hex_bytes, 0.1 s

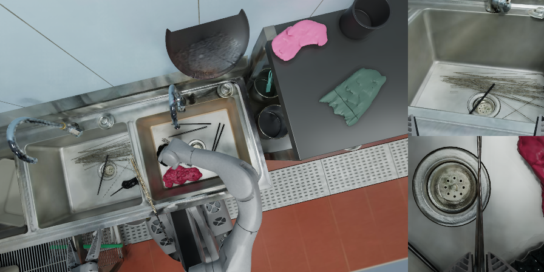R -135 1160 17, -1 99 11, -51 9 -85, 12. L -513 922 -360, -29 60 75, 93 -1 37, 119. Camera 1249, 0 100 8, 100 0 0

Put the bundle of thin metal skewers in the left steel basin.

7C27F479181B7DD818FFF800800800800800800023
